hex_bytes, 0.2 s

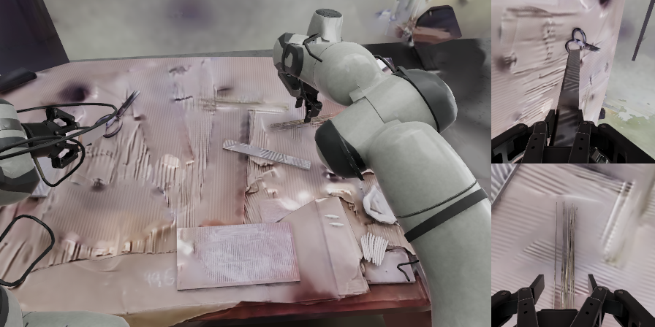R 191 767 896, -8 100 5, -32 -7 94, 67. L -399 608 622, 37 60 71, -4 -75 65, 36. Camera 838, 0 75 66, 100 0 0

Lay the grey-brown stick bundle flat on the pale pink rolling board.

7D37EF8E38017FE80C3EE8597988617F3812A2EFFE
